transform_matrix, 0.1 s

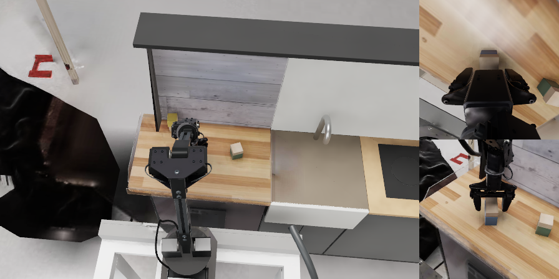R 270 13 43, -2 0 -100, 61 -79 -1, 50. Camera -239 -61 995, 51 3 -86, 6 -100 0
matrix: 0.792 0.611 -0.019 0.270 0.611 -0.792 -0.004 0.013 -0.017 -0.008 -1.000 0.043; gripper: 0.050

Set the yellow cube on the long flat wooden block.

matrix: 0.796 0.605 -0.007 0.273 0.605 -0.796 -0.003 0.013 -0.007 -0.002 -1.000 0.046
